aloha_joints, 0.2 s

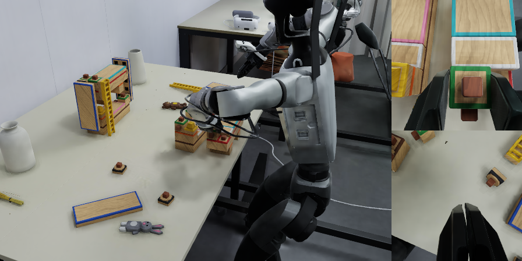R joints -75 -126 84 -25 91 24 19, 233 -267 130, 58 25 -77, 38 -92 -1, 0. L joints -96 84 -98 -27 -60 14 -35, 217 64 87, 0 -66 -75, -100 0 -1, 31. Camera -87 1000 638, 31 -81 -49, -93 -36 0
[-1.675, 1.461, -1.715, -0.470, -1.043, 0.252, -0.608, 0.38, -1.317, -2.199, 1.461, -0.441, 1.594, 0.426, 0.338, 0.00]

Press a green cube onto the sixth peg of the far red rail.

[-1.671, 1.452, -1.718, -0.469, -1.043, 0.253, -0.602, 0.53, -1.317, -2.199, 1.461, -0.441, 1.594, 0.426, 0.338, 0.00]
